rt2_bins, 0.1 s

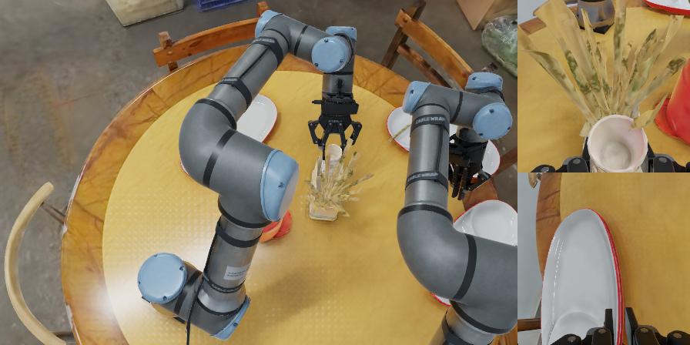R 574 -292 142, -53 -33 -78, 23 83 -51, 14. L 487 45 185, -67 -37 -64, -46 89 -3, 42. Camera -25 -24 1316, 31 18 -93, 50 -87 0

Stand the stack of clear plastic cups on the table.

0 128 128 128 128 128 128 214 131 128 136 125 135 128 249
